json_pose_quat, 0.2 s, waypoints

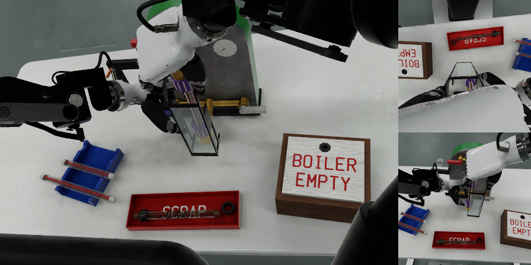R 365 -37 281, -9 2 -100, 5 100 2, 52, tips -42 116 190, -42 183 204, -49 122 152, -69 128 142, -89 134 133. L 442 9 106, -13 -69 -71, 99 -13 -6, 54, tips 36 86 198, 40 171 210, 44 111 154, 66 116 149, 87 119 142. Camera 6 -209 714, 53 25 -81, 13 -97 -22
{"right": {"position": [0.365, -0.037, 0.281], "rotation": [0.047, -0.024, -0.999, -0.010], "gripper": 0.052, "thumb": [-0.042, 0.116, 0.190], "index": [-0.042, 0.183, 0.204], "middle": [-0.049, 0.122, 0.152], "ring": [-0.069, 0.128, 0.142], "little": [-0.089, 0.134, 0.133]}, "left": {"position": [0.442, 0.009, 0.106], "rotation": [0.231, 0.687, 0.620, -0.302], "gripper": 0.054, "thumb": [0.036, 0.086, 0.198], "index": [0.040, 0.171, 0.210], "middle": [0.044, 0.111, 0.154], "ring": [0.066, 0.116, 0.149], "little": [0.087, 0.119, 0.142]}}

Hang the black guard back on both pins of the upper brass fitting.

{"right": {"position": [0.370, -0.025, 0.279], "rotation": [0.047, -0.025, -0.999, -0.009], "gripper": 0.036, "index": [-0.042, 0.184, 0.204], "middle": [-0.049, 0.122, 0.151]}, "left": {"position": [0.439, 0.018, 0.119], "rotation": [0.248, 0.662, 0.632, -0.317], "gripper": 0.065, "thumb": [0.036, 0.085, 0.198], "index": [0.040, 0.173, 0.210]}}
